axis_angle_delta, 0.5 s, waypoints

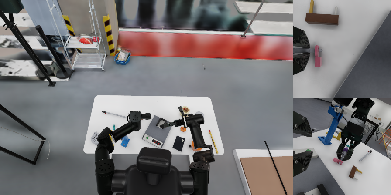R 457 -94 146, -6 93 -37, 51 -29 -81, 33. L 516 122 18, 8 1 -100, -99 -13 -8, 11. Camera -109 45 1399, 56 -1 -83, 2 -100 2

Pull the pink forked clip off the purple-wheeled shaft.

right position: 0.0 0.0 0.0; rotation: 0.94 0.12 0.33 0.1; gripper: 3.2
left position: -0.2 -2.2 4.7; rotation: -0.75 -0.60 0.28 6.3; gripper: 0.0
